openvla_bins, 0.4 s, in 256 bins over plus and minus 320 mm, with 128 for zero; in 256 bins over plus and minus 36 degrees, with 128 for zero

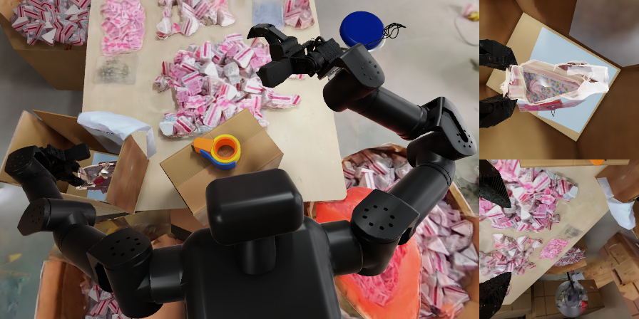R 26 -294 887, -63 -26 73, -28 -80 -53, 95. L -617 67 1228, 5 29 95, 35 89 -29, 30. Camera 1342, 0 -31 -95

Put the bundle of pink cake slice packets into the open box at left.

128 128 128 128 128 128 254 128 128 129 128 128 128 0
